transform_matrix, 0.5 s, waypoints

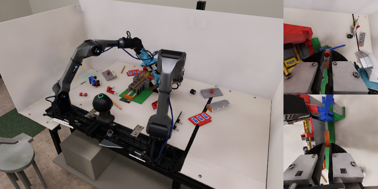R 374 -69 185, 30 68 -67, -3 -69 -72, 13. L 463 -59 233, 24 -56 -80, -29 -82 49, 13. Camera -543 -509 840, 71 40 -57, 49 -87 0
right matrix: 0.954 -0.029 0.297 0.374 -0.233 -0.694 0.681 -0.069 0.187 -0.719 -0.669 0.185; gripper: 0.013
left matrix: 0.928 -0.289 0.235 0.463 -0.115 -0.822 -0.557 -0.059 0.355 0.490 -0.796 0.233; gripper: 0.013

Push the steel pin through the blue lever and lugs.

right matrix: 0.954 -0.015 0.299 0.377 -0.224 -0.700 0.678 -0.068 0.199 -0.714 -0.671 0.184; gripper: 0.000
left matrix: 0.928 -0.288 0.234 0.463 -0.115 -0.822 -0.557 -0.059 0.353 0.491 -0.797 0.233; gripper: 0.000
